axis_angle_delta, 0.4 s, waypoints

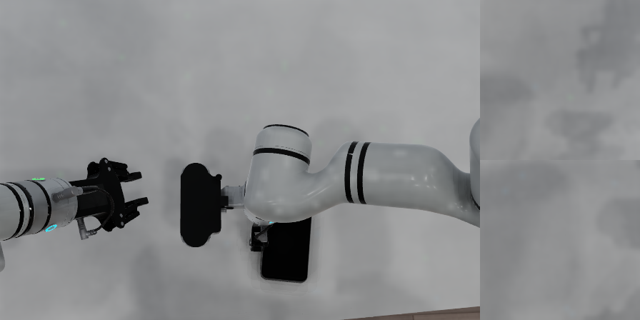R 298 -39 27, 1 5 -100, 98 -17 0, 56. L 349 121 137, 22 -49 -84, 98 10 20, 29. Camera 150 12 924, 26 -5 -96, -17 -98 0

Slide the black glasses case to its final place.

right position: -1.2 -4.2 -0.1; rotation: -0.26 0.04 0.96 10.2; gripper: 5.6
left position: 0.0 0.0 0.0; rotation: 0.23 -0.69 -0.68 0.1; gripper: 3.0
